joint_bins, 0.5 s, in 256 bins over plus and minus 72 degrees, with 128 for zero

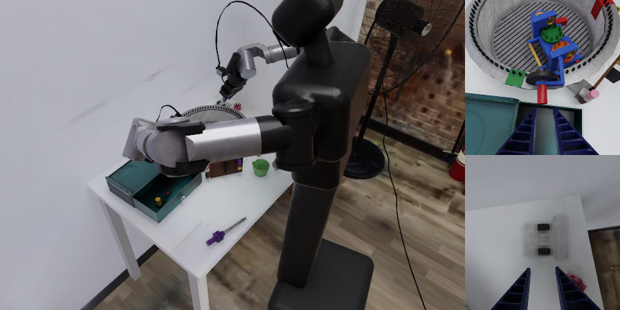R joints -44 -61 48 -84 -44 57 -31, 489 -387 63, 47 -18 -86, -34 -94 1, 31. L joints -83 60 -97 -73 -27 -47 4, 429 95 151, -2 -70 -71, -100 4 0, 23. Camera -151 858 1044, 31 -65 -70, -90 -44 1

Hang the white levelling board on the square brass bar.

128 130 128 132 129 126 127 78 128 128 128 128 128 128 128 53
